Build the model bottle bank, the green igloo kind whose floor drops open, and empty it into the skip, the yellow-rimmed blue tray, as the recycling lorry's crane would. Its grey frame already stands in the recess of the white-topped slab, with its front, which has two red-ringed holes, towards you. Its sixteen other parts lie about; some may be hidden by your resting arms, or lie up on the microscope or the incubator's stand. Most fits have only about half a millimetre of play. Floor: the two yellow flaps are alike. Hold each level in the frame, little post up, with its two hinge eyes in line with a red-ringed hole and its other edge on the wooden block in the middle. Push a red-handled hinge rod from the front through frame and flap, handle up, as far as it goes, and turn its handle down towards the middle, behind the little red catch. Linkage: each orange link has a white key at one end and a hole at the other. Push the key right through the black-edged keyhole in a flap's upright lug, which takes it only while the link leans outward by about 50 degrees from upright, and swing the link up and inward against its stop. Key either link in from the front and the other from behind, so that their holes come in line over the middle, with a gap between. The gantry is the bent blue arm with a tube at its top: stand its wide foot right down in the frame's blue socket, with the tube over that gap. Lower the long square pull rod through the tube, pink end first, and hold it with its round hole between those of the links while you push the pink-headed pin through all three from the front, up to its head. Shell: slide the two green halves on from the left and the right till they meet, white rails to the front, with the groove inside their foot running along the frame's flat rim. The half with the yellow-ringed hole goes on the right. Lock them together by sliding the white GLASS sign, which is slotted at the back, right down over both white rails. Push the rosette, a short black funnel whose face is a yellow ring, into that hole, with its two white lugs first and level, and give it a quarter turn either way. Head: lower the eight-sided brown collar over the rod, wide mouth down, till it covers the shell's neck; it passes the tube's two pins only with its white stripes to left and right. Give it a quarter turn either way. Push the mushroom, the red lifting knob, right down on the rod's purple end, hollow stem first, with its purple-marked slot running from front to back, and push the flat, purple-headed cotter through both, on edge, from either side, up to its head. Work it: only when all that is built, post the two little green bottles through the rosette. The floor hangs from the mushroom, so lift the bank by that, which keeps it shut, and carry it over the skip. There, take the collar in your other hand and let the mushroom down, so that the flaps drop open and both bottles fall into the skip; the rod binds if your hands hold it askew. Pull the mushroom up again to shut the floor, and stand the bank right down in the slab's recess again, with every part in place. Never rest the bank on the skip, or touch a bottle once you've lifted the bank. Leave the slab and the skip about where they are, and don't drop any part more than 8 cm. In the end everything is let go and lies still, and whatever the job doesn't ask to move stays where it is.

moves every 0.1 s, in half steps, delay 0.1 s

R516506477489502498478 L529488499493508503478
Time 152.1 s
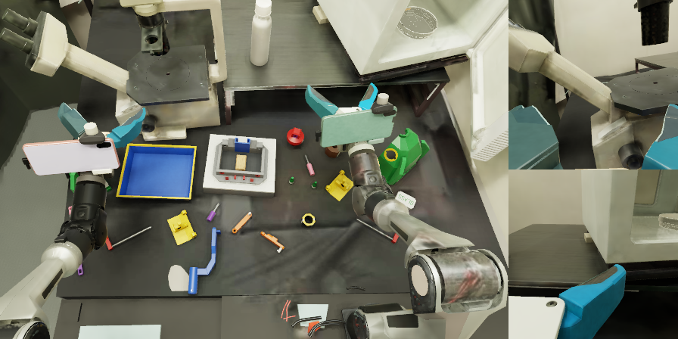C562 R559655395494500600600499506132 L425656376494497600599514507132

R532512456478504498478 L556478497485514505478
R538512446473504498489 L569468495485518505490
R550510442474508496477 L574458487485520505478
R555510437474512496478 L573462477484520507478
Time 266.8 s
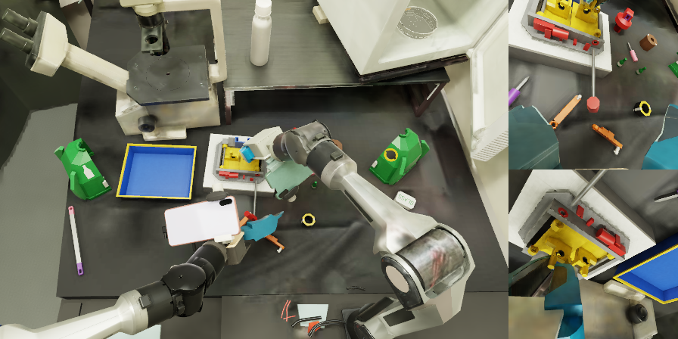C562 R506688366467587537425500434006 L508691325535564568590456495012

L502496501
L502496501
L503496499
L503496499
L502496501
R500504500 L501496506
R500508500 L503496511
R500512500 L503496514
R499516502 L504498517
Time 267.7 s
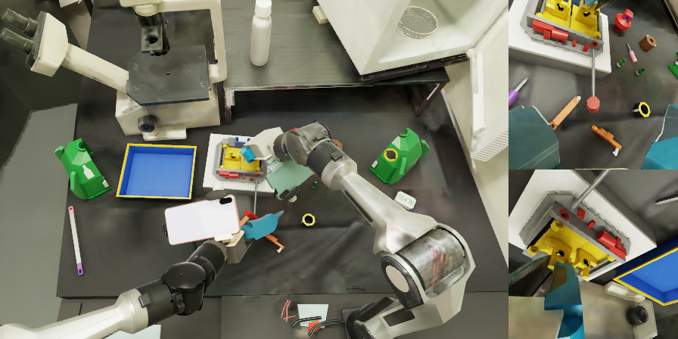C562 R506688366467587537425500434006 L508690326535564568590456495012

R499512502 L503500511
R497506501 L501498506
hold
hold
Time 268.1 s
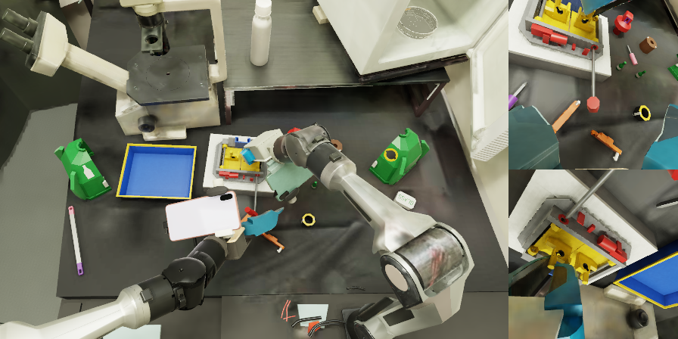C562 R507690366467587537425500434006 L508690327535564568590456495012

hold
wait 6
L500498500499500502490
L500498504
L500500507
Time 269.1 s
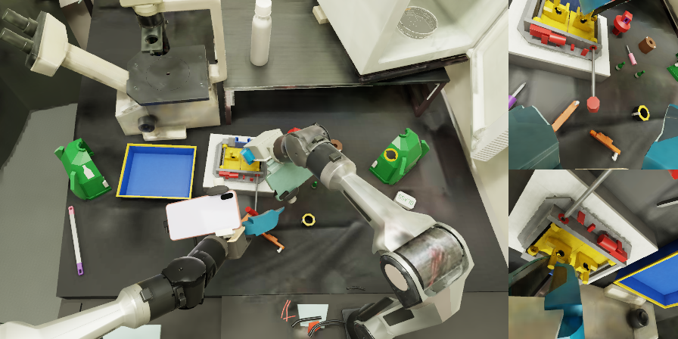C562 R506690366467587537425500434006 L509690327536564568590456495012

L498504511
L498504511
L500502507
hold
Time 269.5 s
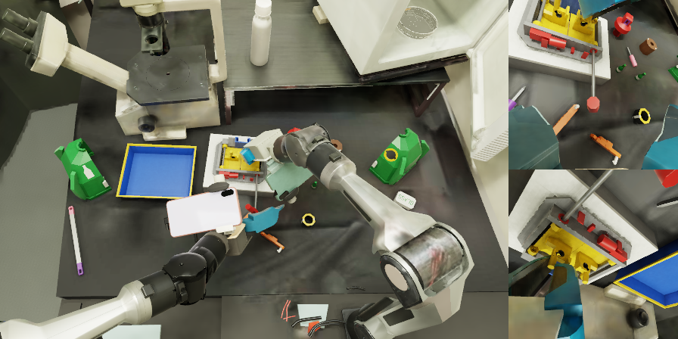C562 R506690366467587537425500434006 L509690329535564568590456495012

hold
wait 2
L499502502
L497502505500502500490
L498502503
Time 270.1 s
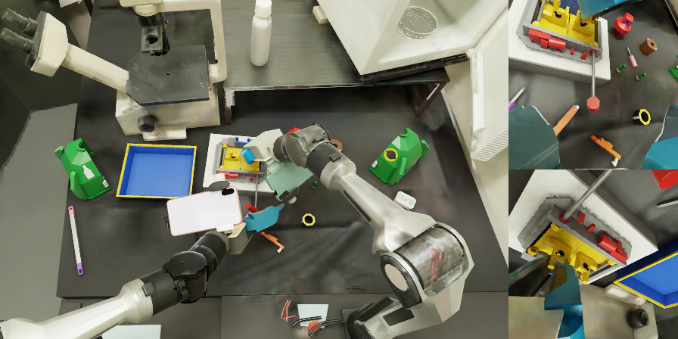C562 R506690366467587537425500434006 L509690329535565568590456495012

hold
hold
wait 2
L499502506
L498502511
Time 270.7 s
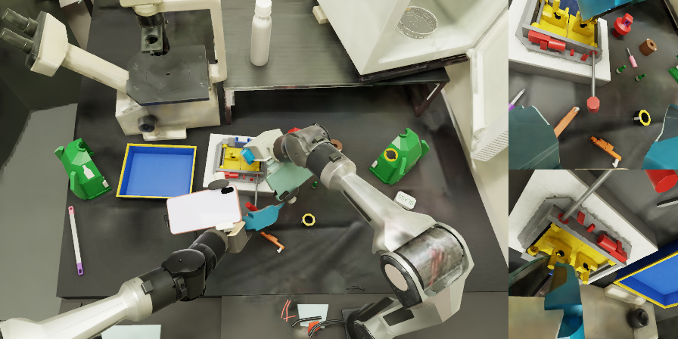C562 R506690366467587537425500434006 L509690330536564568590456494012

L499500516
L501500517
L502500527
L501500536
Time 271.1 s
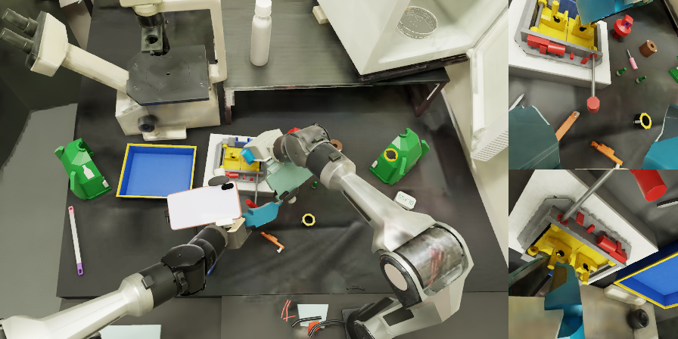C562 R506690366467587537425500434006 L509690332536564567590456494012

L503500542
L503500544
L503500544
L502500539
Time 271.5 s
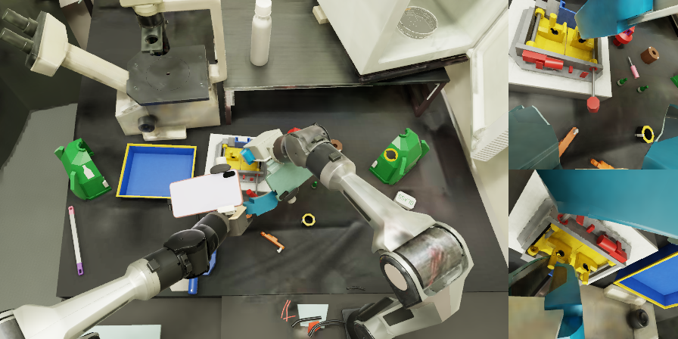C562 R506690366467587537425500434006 L509690339536565567590457494012

L502500527
L503500523
L502500520
L502500520
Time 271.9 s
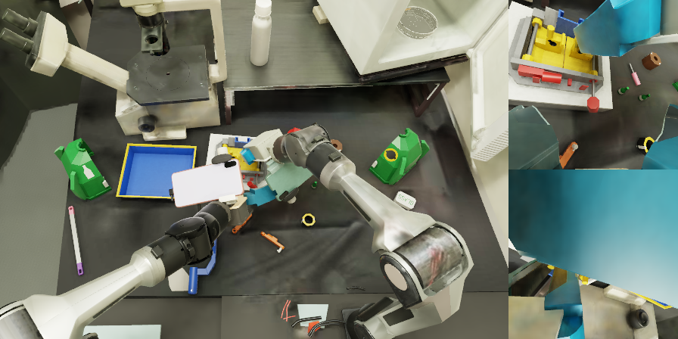C562 R506690366467587537425500434006 L509690344536565567590457494012

L503500518
L502500513
L502500513
L502500515
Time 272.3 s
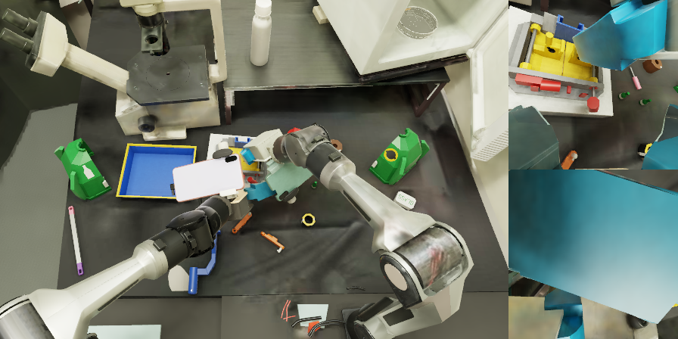C562 R506690366467587537425500434006 L510690347536565567590457494012

L502500513
L502500508
hold
hold
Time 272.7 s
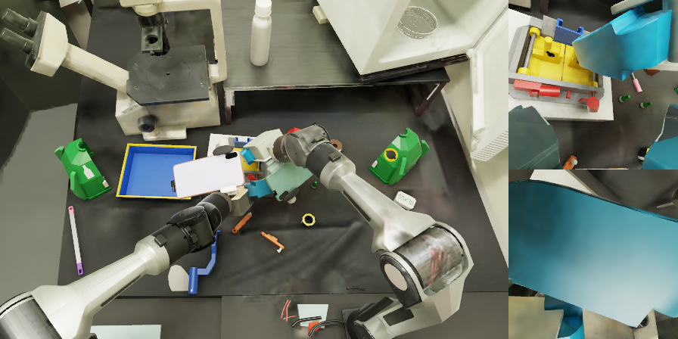C562 R506690366467587537425500434006 L510690348536565567590457494012

hold
hold
R500500500501500498514
R500500500501500498513
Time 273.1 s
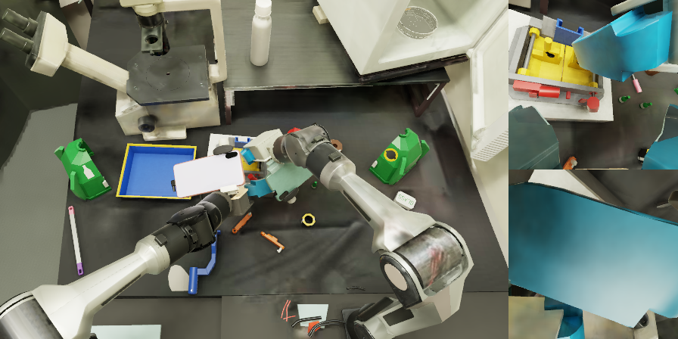C562 R506690366467587537425500434008 L510690348536565567590457494012

R500500500500500500508
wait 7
R503492499
R504484498
R506472494
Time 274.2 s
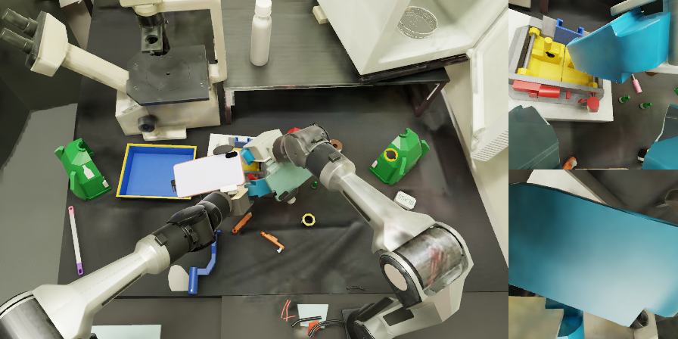C562 R506690366467587537425500434018 L510690349536565567590457494012

R506464494
R507460493 L500500504
R509462494 L499500509
R508474495 L500500507
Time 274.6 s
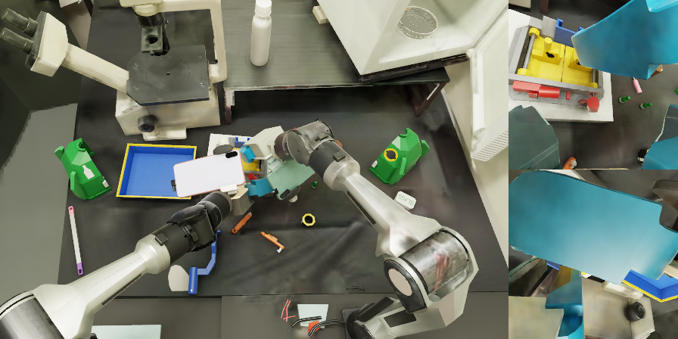C562 R506685365467587537426500433018 L510690349536565567590457495012

R509476496 L500500507
R509478496 L500500507
R510478499 L500500507
R510480499 L500500507
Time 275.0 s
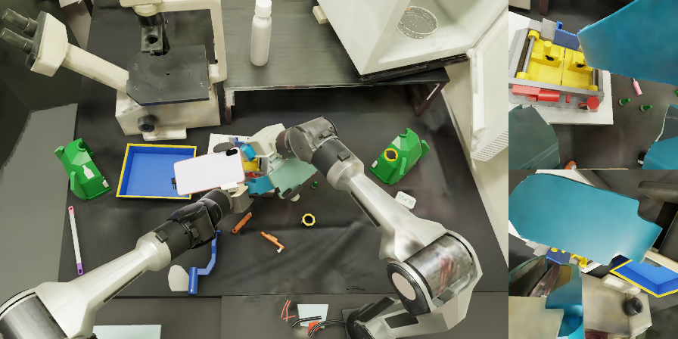C562 R506682364466587536426499433018 L510690350536565567590456495012

R509486501 L502500508
R511492502 L501500510
R510494504 L502500513
R510494504 L501500514
